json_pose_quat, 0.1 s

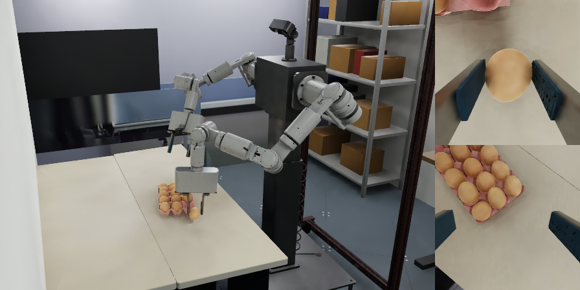R 488 -87 175, 36 31 -88, 64 -77 -1, 94. L 519 243 52, 4 -5 -100, -96 27 -5, 44. Camera 954 1672 870, -33 -88 -34, -94 35 0
{"right": {"position": [0.488, -0.087, 0.175], "rotation": [0.085, -0.912, -0.330, -0.227], "gripper": 0.094}, "left": {"position": [0.519, 0.243, 0.052], "rotation": [0.001, -0.602, 0.798, -0.033], "gripper": 0.044}}

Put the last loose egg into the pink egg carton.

{"right": {"position": [0.486, -0.088, 0.172], "rotation": [0.087, -0.912, -0.331, -0.224]}, "left": {"position": [0.520, 0.236, 0.062], "rotation": [-0.034, -0.638, 0.764, -0.088], "gripper": 0.042}}
